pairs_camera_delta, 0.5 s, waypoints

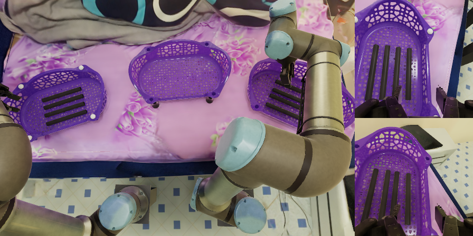R 455 -152 861, 42 62 66, -44 78 -44, 56. L -652 -56 859, 47 30 83, 30 83 -47, 57. Camera 1034, -3 -27 -96

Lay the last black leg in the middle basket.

done
